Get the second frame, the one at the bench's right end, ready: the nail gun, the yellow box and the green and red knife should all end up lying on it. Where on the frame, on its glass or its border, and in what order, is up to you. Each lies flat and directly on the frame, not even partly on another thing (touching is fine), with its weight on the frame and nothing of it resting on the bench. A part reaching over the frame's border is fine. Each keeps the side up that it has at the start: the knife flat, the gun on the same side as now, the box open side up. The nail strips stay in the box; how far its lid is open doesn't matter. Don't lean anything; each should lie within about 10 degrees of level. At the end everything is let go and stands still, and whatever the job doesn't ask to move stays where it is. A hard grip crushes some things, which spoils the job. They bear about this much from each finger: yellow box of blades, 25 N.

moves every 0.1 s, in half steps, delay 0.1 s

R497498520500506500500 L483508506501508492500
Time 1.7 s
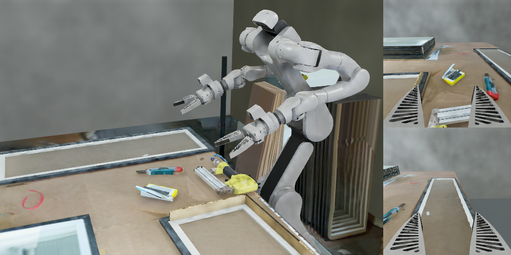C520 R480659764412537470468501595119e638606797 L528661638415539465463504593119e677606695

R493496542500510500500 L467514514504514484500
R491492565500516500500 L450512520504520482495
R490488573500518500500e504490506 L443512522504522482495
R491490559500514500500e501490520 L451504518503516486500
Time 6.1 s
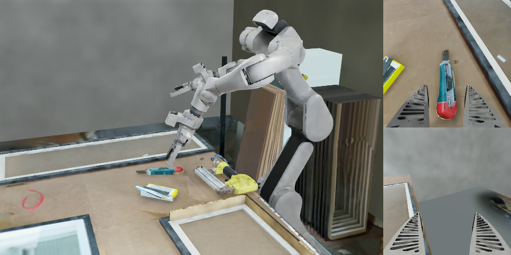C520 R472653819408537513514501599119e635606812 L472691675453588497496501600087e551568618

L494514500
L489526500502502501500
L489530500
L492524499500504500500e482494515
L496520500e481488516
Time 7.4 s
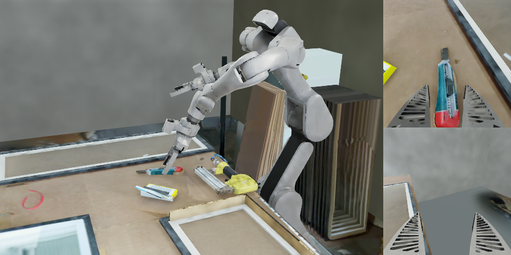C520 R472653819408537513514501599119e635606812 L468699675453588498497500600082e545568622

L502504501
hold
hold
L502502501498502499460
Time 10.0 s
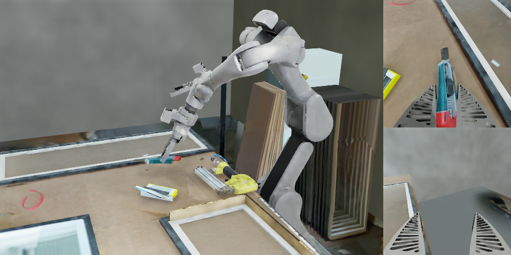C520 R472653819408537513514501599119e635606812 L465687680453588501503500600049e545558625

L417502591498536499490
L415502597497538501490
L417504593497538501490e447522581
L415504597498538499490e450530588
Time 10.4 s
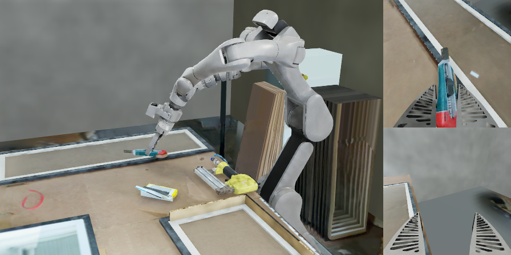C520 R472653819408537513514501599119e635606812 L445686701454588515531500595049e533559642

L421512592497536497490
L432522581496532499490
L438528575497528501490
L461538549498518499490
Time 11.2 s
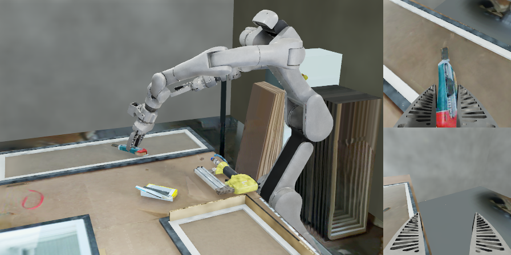C520 R472653819408537513514501599119e635606812 L428695722460588526556501583048e523570669

L502510494500498500522
L498502495500500500521
hold
L498502495
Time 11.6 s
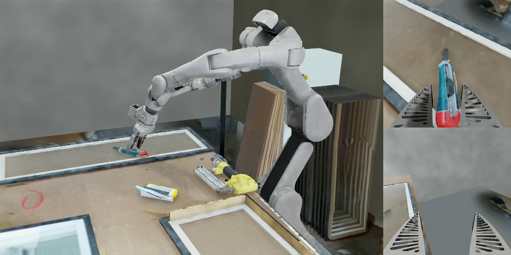C520 R472653819408537513514501599119e635606812 L428696722461588526555500583069e523572669

L498504493
L500502494
L501502498
hold
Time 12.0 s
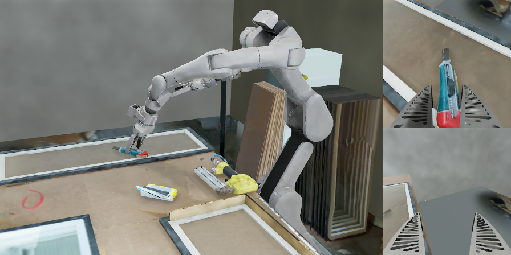C520 R472653819408537513514501599119e635606812 L428697721461588526555500583069e523570668

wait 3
L501458498
L501418498
L510412455503496499500
L528432408503492497500
L537460375504490495505e538474373
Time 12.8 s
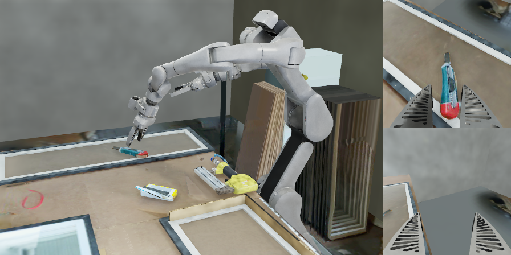C520 R472653819408537513514501599119e635606812 L432684713462589526554499584069e526563658

L539478370506490496505e548492375
L549500362507488492505
L549498367507490492500
L543492367507490494500
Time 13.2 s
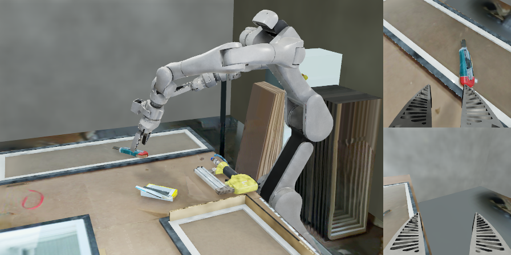C520 R472653819408537513514501599119e635606812 L440682688464589528549493587075e535560637

L544490369506490496500e565504415
L544490369506490496505e568508420
L552500370509490493505
L550500369507490492505
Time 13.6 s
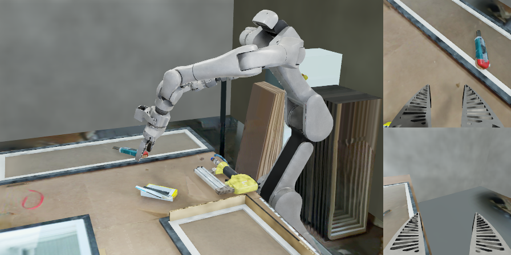C520 R472653819408537513514501599119e635606812 L450681663466589530544487589079e547560622

L545492367507488494500
L540490368506488496500e556508459
L540494368506490496500e550514463
L544512386506492496500
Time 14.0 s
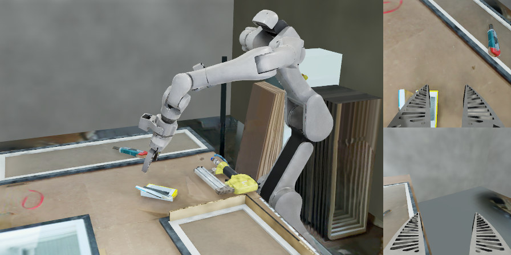C520 R472653819408537513514501599119e635606812 L458680637468589531538482591081e556561615

L538516403503494497500
L524514430
L514514445
L510512461
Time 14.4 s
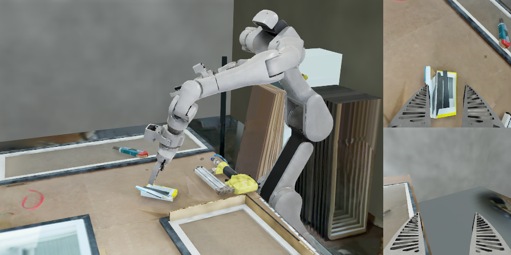C520 R472653819408537513514501599119e635606812 L464683621469590532535480591081e560563612

L509510469
L504504484
L500502496
hold
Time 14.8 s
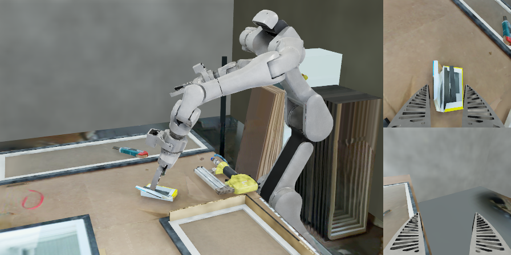C520 R472653819408537513514501599119e635606812 L466684617469590531535480592081e560565612

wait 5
L492520504
L482540508500502500500
L483552513
L486554516
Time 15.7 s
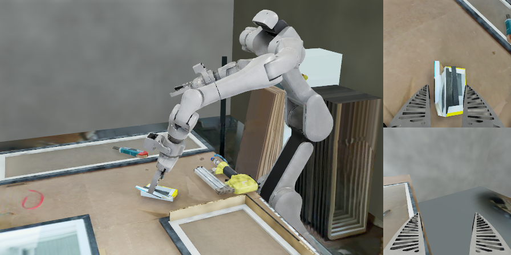C520 R472653819408537513514501599119e635606812 L463691618469590531536480591081e557567613

L496538516
L502520518
L502498518
L503486516
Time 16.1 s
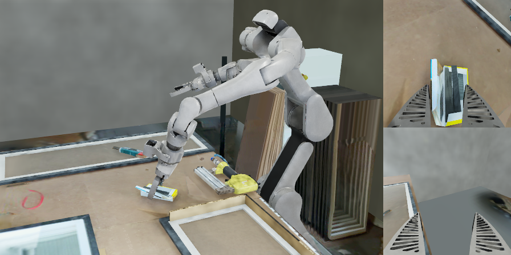C520 R472653819408537513514501599119e635606812 L463696621469590531536480591081e555570614

L504478518
L506476524
L506478524499500502500
L505482521
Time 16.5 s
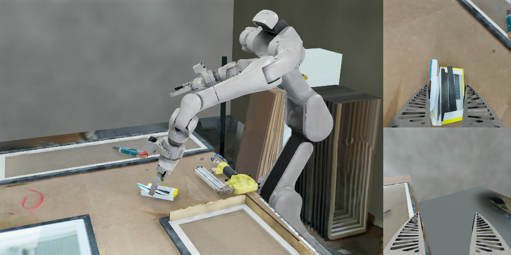C520 R472653819408537513514501599119e635606812 L464693624468590531536481591081e558568613

L506486519497500501500
L505492515e519500490
L503492514497500501500e519502490
L510504508494500500500
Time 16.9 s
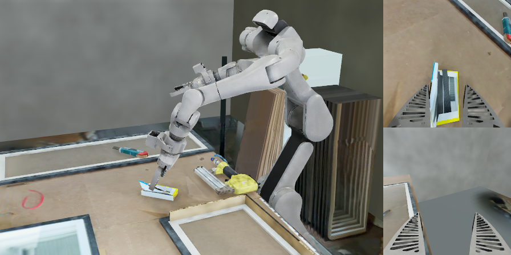C520 R472653819408537513514501599119e635606812 L464690626467590529536484592081e562567611

L511500510493500502500
L506494513
L504494512497500501500
L502496507
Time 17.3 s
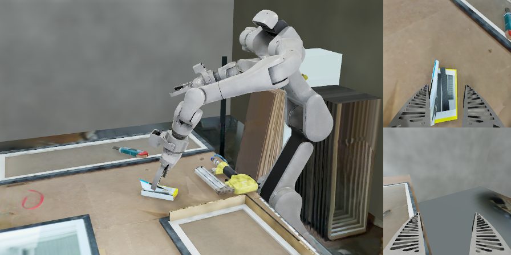C520 R472653819408537513514501599119e635606812 L466691628466591526536487592081e564567610

L502496505
L501496503
L499496502
L499496502
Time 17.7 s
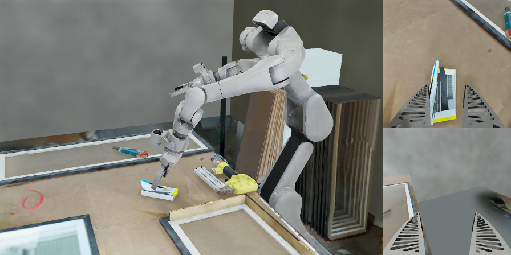C520 R472653819408537513514501599119e635606812 L466690628466591525536488592081e564567609

L499496502
L499496502
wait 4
L499518497492498504500
L500530496485498505500
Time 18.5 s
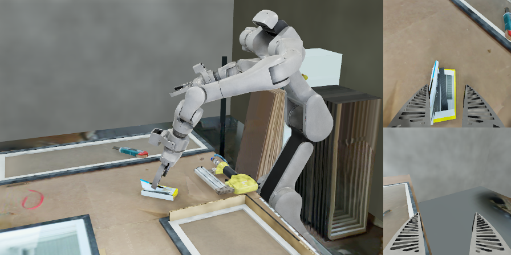C520 R472653819408537513514501599119e635606812 L466690628466591524536489593081e565567609

L504530501488498504500
L504524501492500504500
L502522501495500502500
L503522499495500502500
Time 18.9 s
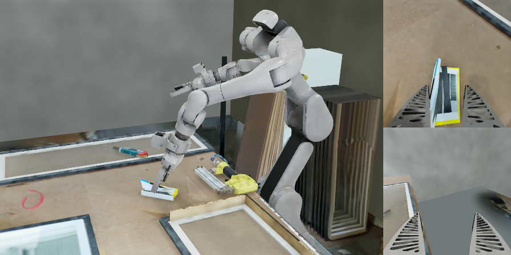C520 R472653819408537513514501599119e635606812 L466695627463591516535498594081e566569609

L502520501
L504518501497500501500
L503516499
L504516501
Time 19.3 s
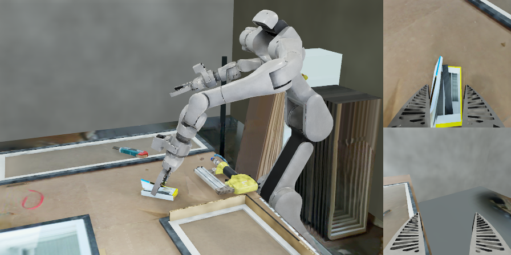C520 R472653819408537513514501599119e635606812 L465698627461591514535501594081e566570609

L504516501
L503518499
L501512498
L501508496
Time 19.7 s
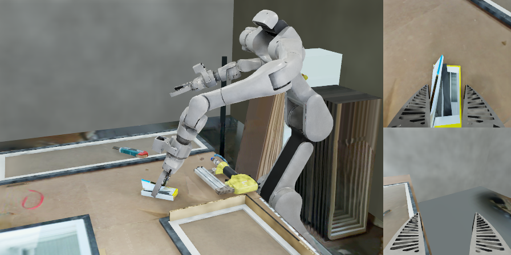C520 R472653819408537513514501599119e635606812 L466700628461591514535500594081e565571609

L501506496
L501506496
L501504496
L501504496
L501504496
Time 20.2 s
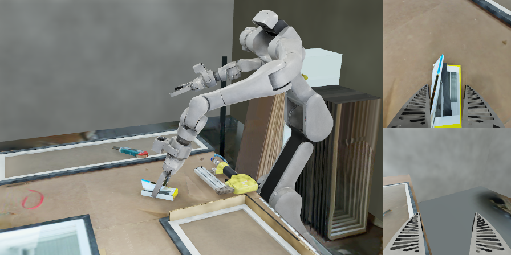C520 R472653819408537513514501599119e635606812 L466700628461591514535500594081e565571609

hold
hold
hold
L500500500500500500495
L500500500500500500495
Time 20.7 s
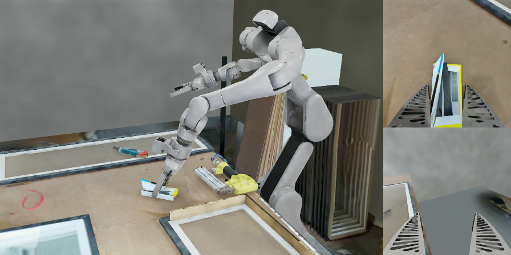C520 R472653819408537513514501599119e635606812 L466701627461591514535501594080e565571609

L500500500500500500493
L500500500500500500493
L500500500500500500493
L500500500500500500493
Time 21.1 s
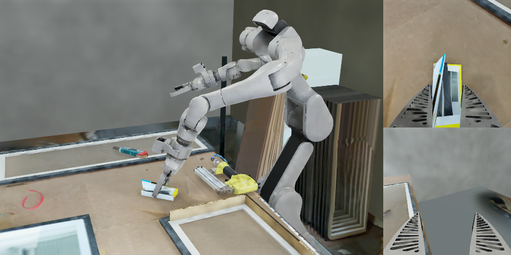C520 R472653819408537513514501599119e635606812 L466701627461591514535501594069e565571609

L500500500500500500494
L500500500500500500495
hold
hold
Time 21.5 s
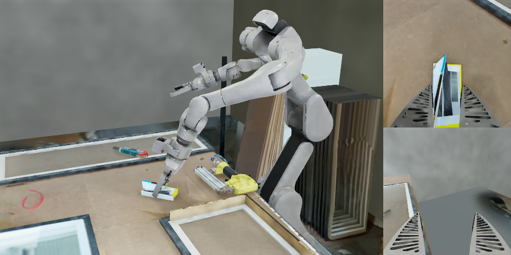C520 R472653819408537513514501599119e635606812 L466701627461591514535501594066e566571609

L500498500500500500506
hold
L500486500
L500476500
L497458503
L496446505
L494444504
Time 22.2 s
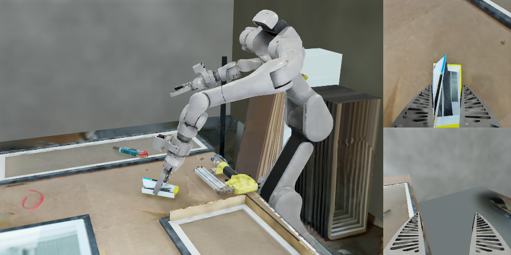C520 R472653819408537513514501599119e635606812 L466695627462591513535501594066e567569608

L495450502
L496470505
L496484505
L500494506
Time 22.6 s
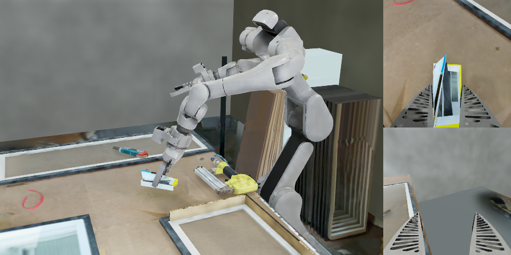C520 R472653819408537513514501599119e635606812 L466689626462591513535501594066e568566608

L498494506
L498494506
L498494506
L498496506
L499498504
hold
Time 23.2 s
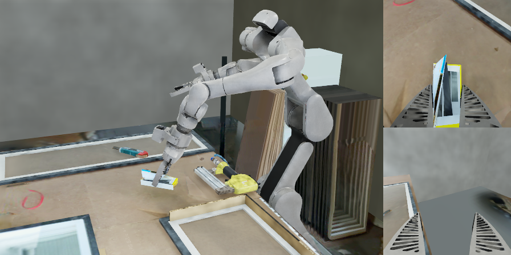C520 R472653819408537513514501599119e635606812 L466689627461591514535501594066e568566608

hold
L493500542500504500500
L487498582500508500500
L481502615500512500500
L482504625499514497500
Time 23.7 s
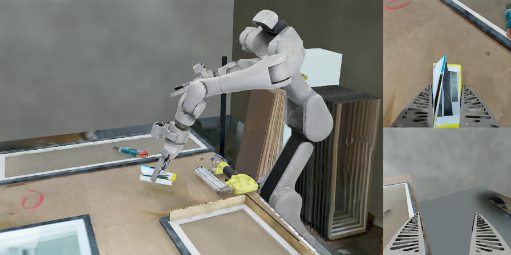C520 R472653819408537513514501599119e635606812 L463688640461591515539501592066e564566610

L481506632499516497500
L479504633498516499500e447532529
L481506632500514500500e448538532
L495522635501514496500
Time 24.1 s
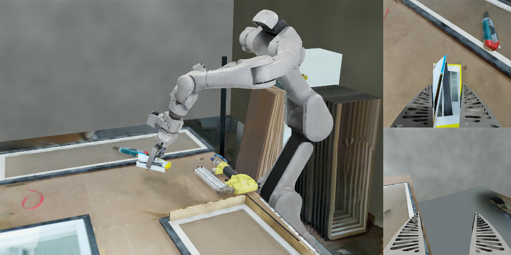C520 R472653819408537513514501599119e635606812 L457686666463591519547501588066e553569617

L490516631499514497500
L477502632500514500500
L479504631500514500500e438530565
L478504630498514499500e440532570
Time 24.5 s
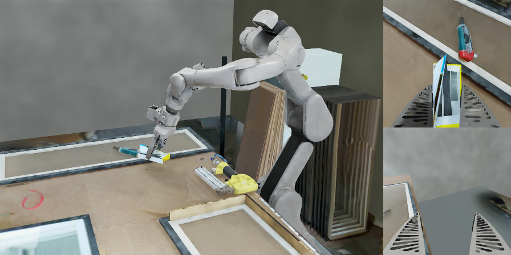C520 R472653819408537513514501599119e635606812 L454687692465591522555501583066e541573627

L486512631499514497500
L485510633499514497500
L480504635500514500500
L478504635500514500500
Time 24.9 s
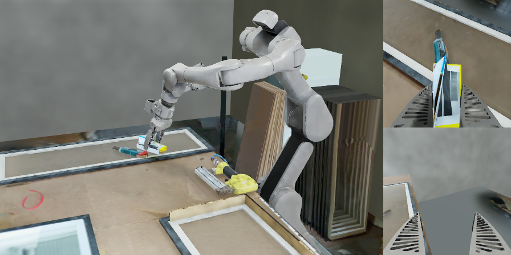C520 R472653819408537513514501599119e635606812 L450688718468591525563501578066e530576644

L482516619500512500500
L484526601499512502500e474520595
L490536569499508502500
L496542545
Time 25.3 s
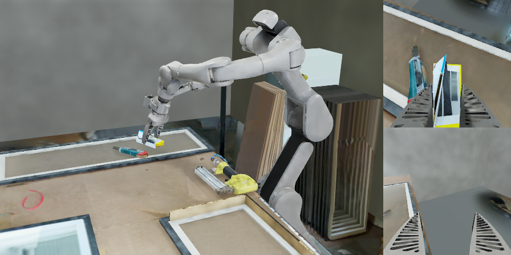C520 R472653819408537513514501599119e635606812 L447691738470591528569501573066e524578660

L498540518
L498532506
L496518499500500500517
L497508497500500500517
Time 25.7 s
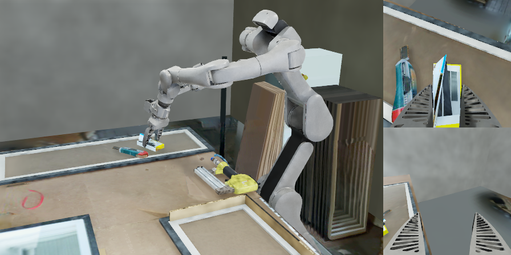C520 R472653819408537513514501599119e635606812 L447697740470591528569500573069e524581664

L497504497498500499511
L498504495
L498504493
L499506491
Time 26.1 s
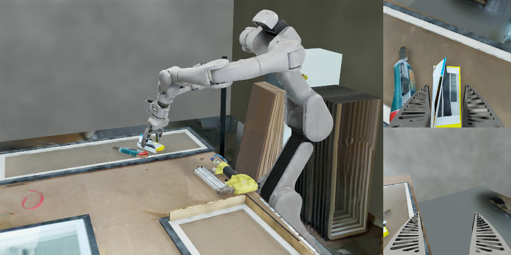C520 R472653819408537513514501599119e635606812 L447697741471591528569500573081e523581665

L498504493
L499504497
hold
hold
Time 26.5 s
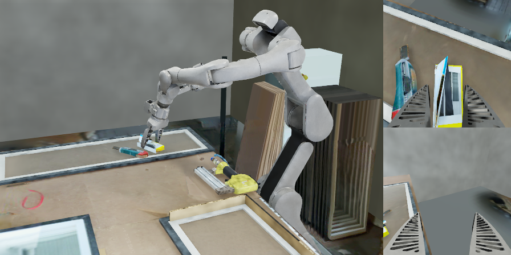C520 R472653819408537513514501599119e635606812 L446697740470591527569501573081e523580665

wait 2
L500460500
L502418501
L518396481499502502500
L539402459499506502500
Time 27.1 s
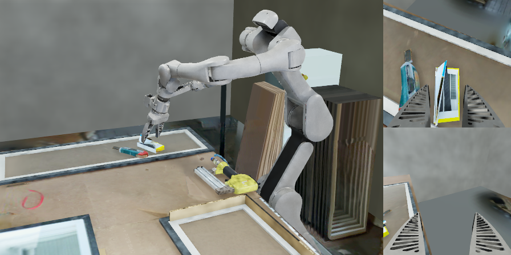C520 R472653819408537513514501599119e635606812 L448685739471592528569500572081e525576659

L567442429498508499500
L584476410496510499500
L596496401496510499495
L595496403498510499495
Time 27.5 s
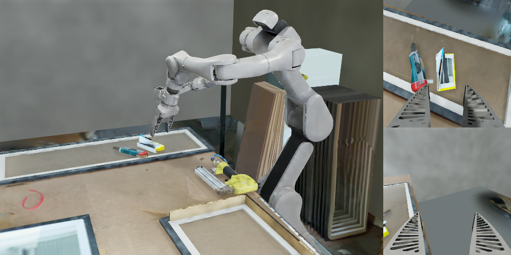C520 R472653819408537513514501599119e635606812 L462678727473592528574501567081e530572643

L597498404499508497495e571478398
L597498404497508497500e578472409
L590490405498510499500
L592492406498510499500
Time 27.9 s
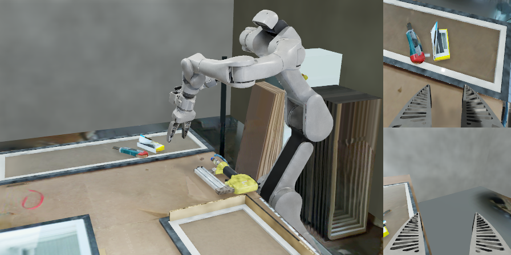C520 R472653819408537513514501599119e635606812 L484678707477593528580501561075e547569622

L599498404496508499500
L599498404496508499500
L599498404498510499494
L599498404499510497494e639480453
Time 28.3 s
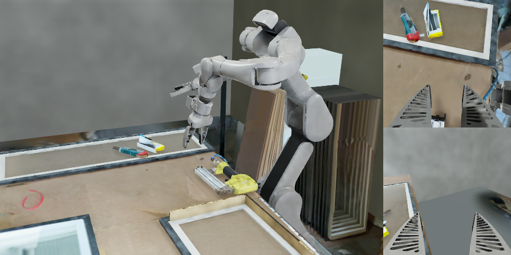C520 R472653819408537513514501599119e635606812 L502678690480594528584501555073e566567610

L600496407499508497495e647482467
L591488410497508501500
L592492412498508499500
L557494442498504495500
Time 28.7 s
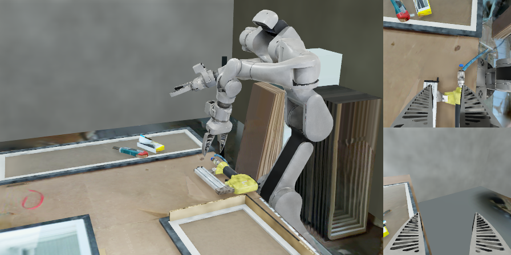C520 R472653819408537513514501599119e635606812 L526680669487596527588499547067e593565603

L506484477
L491488497e508486503
L492494499
L477486494499500508500
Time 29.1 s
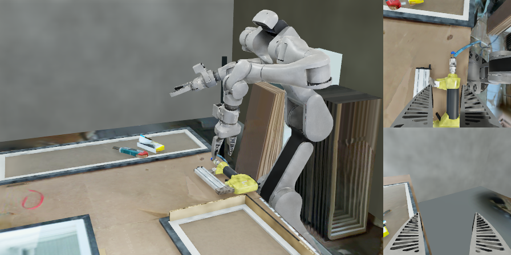C520 R472653819408537513514501599119e635606812 L529679667488596527588498547067e601564603

L488494498
L488492498
L494496498
L496498499
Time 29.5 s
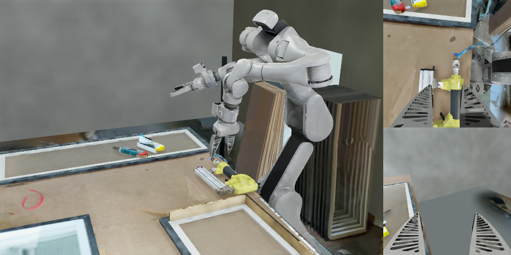C520 R472653819408537513514501599119e635606812 L527678666486595526588500547067e601563603

hold
hold
hold
hold
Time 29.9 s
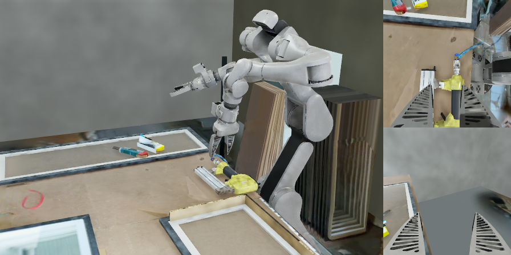C520 R472653819408537513514501599119e635606812 L527678667486595527588500547067e601563603

L524512481491500495500
L543520465485502488500
L542516473489502490500
L535512479490502492500
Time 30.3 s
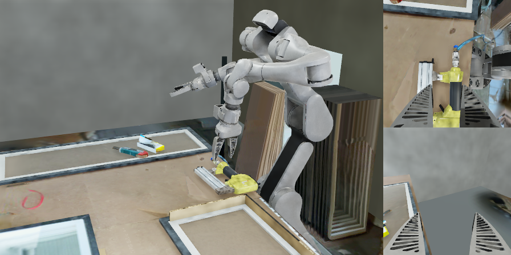C520 R472653819408537513514501599119e635606812 L532681661490598520589499546067e601563603

L537512480490502492500
L537512480490504492500
L532510484494502493500
L525508490496500494500
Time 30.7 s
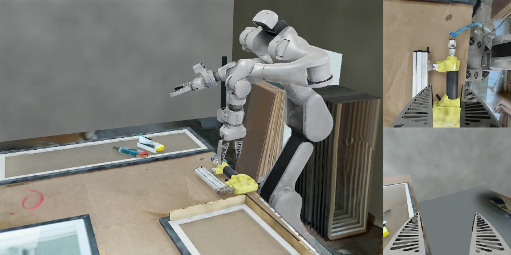C520 R472653819408537513514501599119e635606812 L538683657495599514589498545067e600563603

L515504495e491488501
L512504496497502497500e491486501
L494492487
L506500489496502499500
